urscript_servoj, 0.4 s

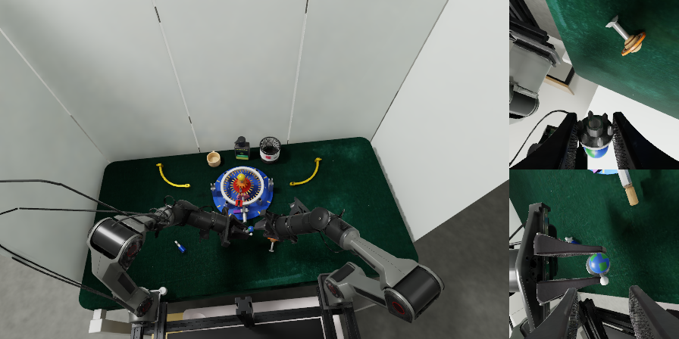R joints 30 64 -29 56 38 15, 169 -81 195, 20 71 -68, -33 -60 -72, 37. L joints -33 101 -43 -84 54 -71, 180 -21 146, -21 -83 -51, 91 2 -42, 25. Camera -141 -42 1051, 53 -3 -85, -8 -100 -1
servoj([0.5194, 1.1224, -0.5135, 0.9809, 0.6572, 0.2541]) # right
rq_move(160) # right
servoj([-0.5804, 1.7712, -0.7435, -1.4729, 0.9437, -1.2364]) # left
rq_move(190) # left

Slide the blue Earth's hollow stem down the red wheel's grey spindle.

servoj([0.5896, 1.2860, -0.4893, 1.2865, 0.5240, -0.0348]) # right
rq_move(216) # left
